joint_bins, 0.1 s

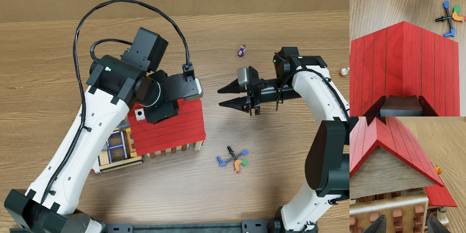R joints -1 109 79 -70 -74 -100, 336 -100 202, -1 96 -28, 100 1 -1, 34. L joints -27 96 101 -76 21 46, 294 30 261, 11 -45 -88, -98 -22 -1, 24. Camera 34 36 906, 34 -1 -94, -3 -100 0

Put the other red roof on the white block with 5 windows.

128 127 128 128 128 127 93 128 129 129 127 128 128 0
